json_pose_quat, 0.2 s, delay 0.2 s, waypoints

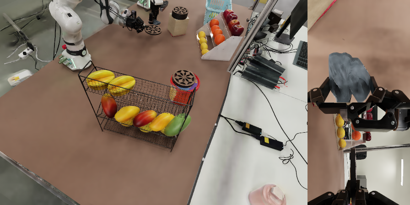R 268 -58 146, 100 7 1, -1 0 100, 10. L 243 111 107, -1 0 -100, 7 -100 0, 75. Camera 855 -1143 871, -23 54 -81, 88 47 6
{"right": {"position": [0.268, -0.058, 0.146], "rotation": [0.486, 0.479, 0.515, 0.518], "gripper": 0.010}, "left": {"position": [0.243, 0.111, 0.107], "rotation": [0.001, 0.999, 0.035, -0.005], "gripper": 0.075}}

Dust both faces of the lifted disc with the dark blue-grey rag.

{"right": {"position": [0.266, -0.056, 0.141], "rotation": [0.483, 0.481, 0.517, 0.517], "gripper": 0.000}, "left": {"position": [0.228, 0.118, 0.042], "rotation": [0.002, 0.999, 0.034, -0.001], "gripper": 0.035}}
